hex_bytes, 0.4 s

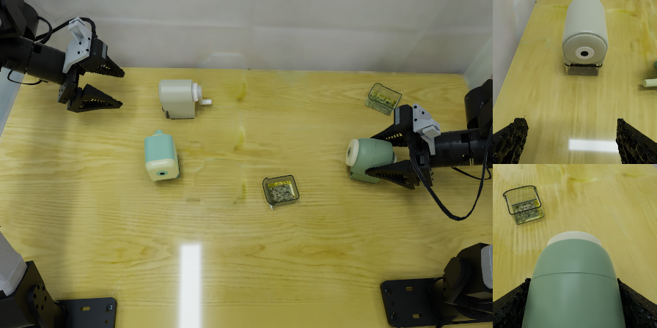R 244 533 295, -83 53 17, 20 1 98, 63. L -231 528 432, 78 61 9, 9 3 -100, 73. Camera 590, 3 89 46, 100 -3 0

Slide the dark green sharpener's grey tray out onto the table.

7FF7FB7FF8057FE7F53427F98488687C980A7E737E
